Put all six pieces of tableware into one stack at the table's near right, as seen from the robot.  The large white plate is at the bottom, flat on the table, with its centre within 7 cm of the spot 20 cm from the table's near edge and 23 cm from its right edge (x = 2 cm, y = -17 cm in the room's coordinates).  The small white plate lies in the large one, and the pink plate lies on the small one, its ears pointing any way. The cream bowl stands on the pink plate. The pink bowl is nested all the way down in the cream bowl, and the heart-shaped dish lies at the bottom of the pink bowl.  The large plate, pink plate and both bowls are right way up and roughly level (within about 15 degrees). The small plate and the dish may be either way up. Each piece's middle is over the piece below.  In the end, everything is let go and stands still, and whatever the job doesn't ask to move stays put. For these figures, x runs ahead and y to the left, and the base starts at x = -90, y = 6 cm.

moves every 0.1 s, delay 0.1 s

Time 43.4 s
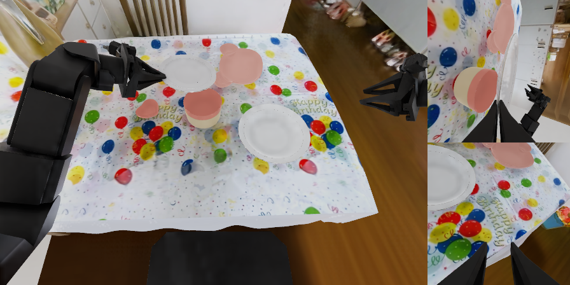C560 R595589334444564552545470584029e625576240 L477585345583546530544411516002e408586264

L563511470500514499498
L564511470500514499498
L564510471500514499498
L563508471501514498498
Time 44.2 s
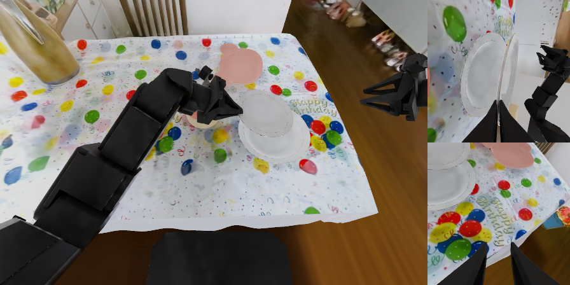C560 R595589334444564552545470584029e625576240 L524594325589546500546411500002e430593271

L514517492499504499498
L503520498
L498515498
L498508497
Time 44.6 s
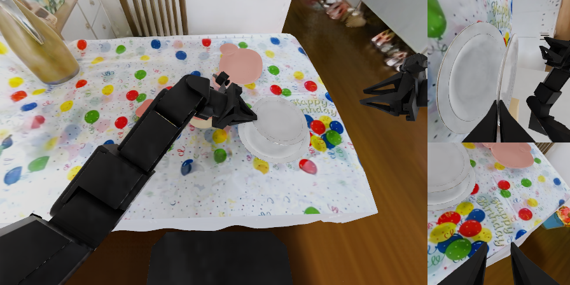C560 R595589334444564552545470584029e625576240 L528598325589545497545411497002e434594272

L498504496
L499503496
L499503496
L499503496
L499503496
L499503496
L499502495
L499502495
L499503496
L499503496
L499503496
L499503496
L499503496
L499503495
L499502495
L499503496
L498503496
L499503496
L499503496
L499503496
L499502496
L499502495
L499502495
L498511493498499499498
L498520490497499499498
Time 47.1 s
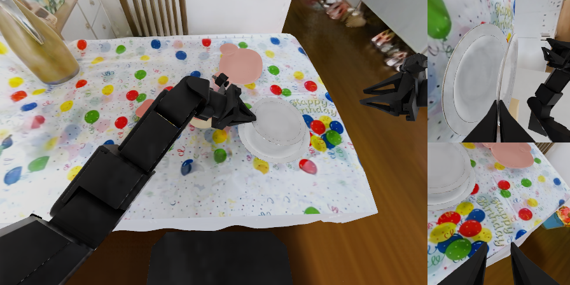C560 R595589334444564552545470584029e625576240 L528599325589545497545411498002e434594272

L497525488496500499498
Re509490496 L496529490495499500498
Re511487495 L495533492493498501498
R504504496498500496500 L493537493492497502498
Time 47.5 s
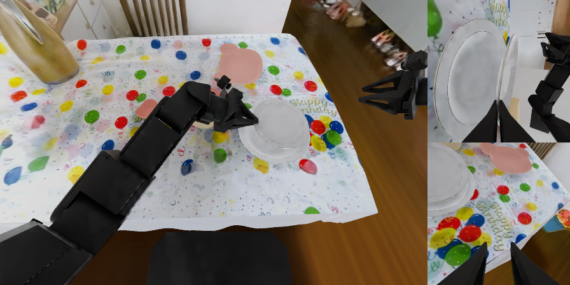C560 R595589335442562553546471584029e627574240 L530599323591541497541409493002e435596270

R500503497 L491537494492497508514
R497503497 L488535495492497513508
R500500500500500500500 L500500500500500500505 B500500500
L500500500500500500500
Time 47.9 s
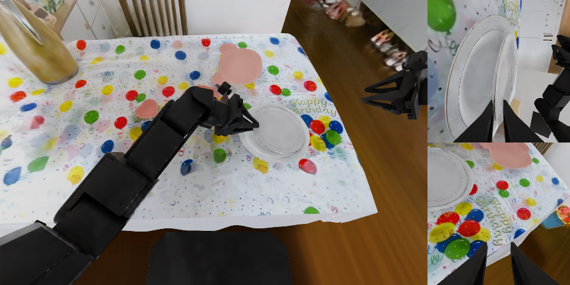C560 R595589335443563553546471584029e628572240 L530605322589546497546411497011e436596269

L497499502499498502500
L498499501
L498496501
L498496500
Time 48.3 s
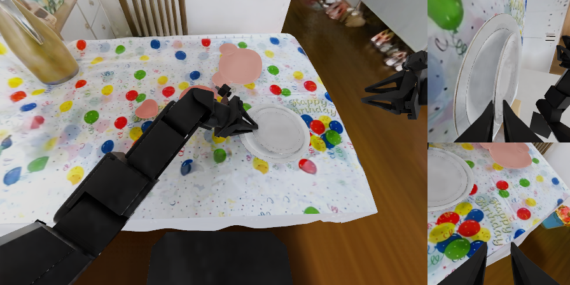C560 R595589335443563553546471584029e628572240 L530606323588548497548412499011e436596270

L498496500
L498496500
L498498500500500504500
L497500500500499508500
L498498500501500513505
Re506492498 L498498499500501517505
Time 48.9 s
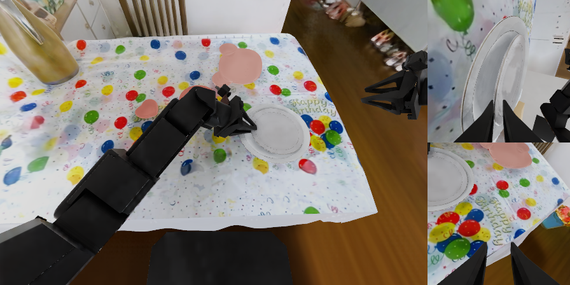C560 R595589335443563553546471584029e629571239 L529609323581559498559419503012e436593274

Re508490498 L499498499501502521509
R502501498 L500498500503502523506
R500502499 L504496497503503519500
R497503499 L506496496502503515500
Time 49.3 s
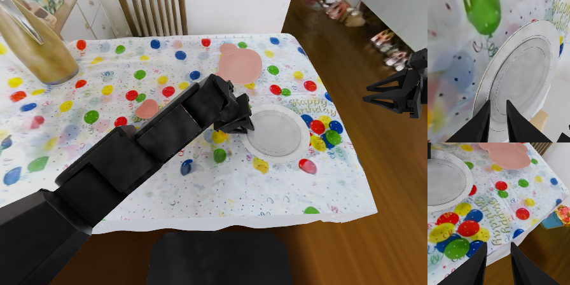C560 R596588335443563553546471584029e631569239 L527610324561579498580439503019e438586284

R498502499 L504499495501502511500
R498502499e505494498 L502500497500502508500
R489504503501498497500e502496504 L496491498500501504500
R483508505501496493500 L491482500
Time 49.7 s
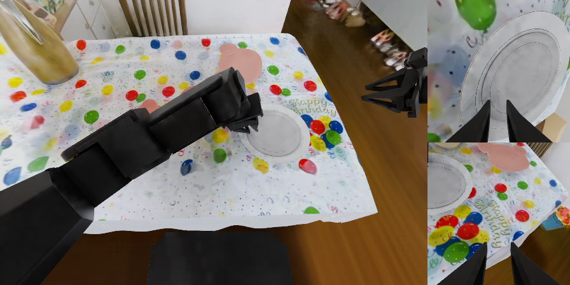C560 R595589335444564553546471584029e630569241 L528609323547588497588453500019e441578293

R466506514504493493500 L487471502
R453503522506491492500 L484465502502501500500e482473516
R439505526506489491500 L478471508505502502516e477469516
R437507527507488489500e474512542 L474478513509502505516
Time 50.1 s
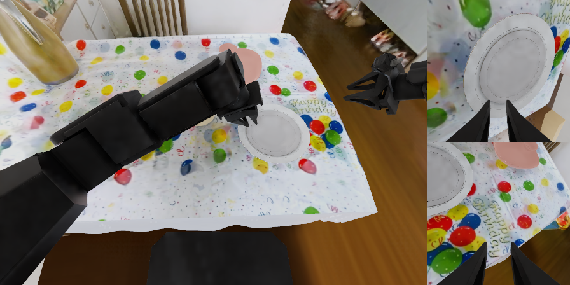C560 R583593342450570551533461586029e626571249 L524597324547588498588453498026e438570298

R436506528507488489500e473508544 L471489512508502505509
R437506526507488488500 L472493511508503505500
R435505528507488489500 L459493519511503508500
R433505527506488490500 L450490526514503510500e459464503
